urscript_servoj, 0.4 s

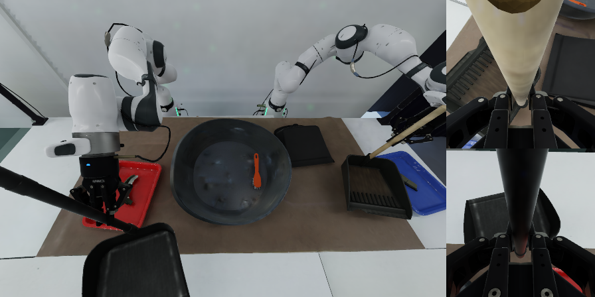R joints 15 30 -14 -71 3 149 6, 875 -317 362, 76 2 -65, 2 -100 -1, 21. L joints -93 -44 104 -79 1 95 86, 577 692 285, 24 -59 -77, -92 -40 2, 21. Camera 977 -40 803, -58 4 -81, 3 100 3
servoj([0.2693, 0.5271, -0.2378, -1.2346, 0.0468, 2.5941, 0.1082]) # right
rq_move(193) # right
servoj([-1.6285, -0.7669, 1.8113, -1.3861, 0.0239, 1.6526, 1.4933]) # left
rq_move(193) # left

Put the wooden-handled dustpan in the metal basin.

servoj([0.2307, 0.6597, -0.3085, -1.0434, 0.0276, 2.5153, 0.2223]) # right
rq_move(255) # right
servoj([-1.6974, -0.7894, 1.8080, -1.2295, 0.0037, 1.5412, 1.4529]) # left
rq_move(255) # left
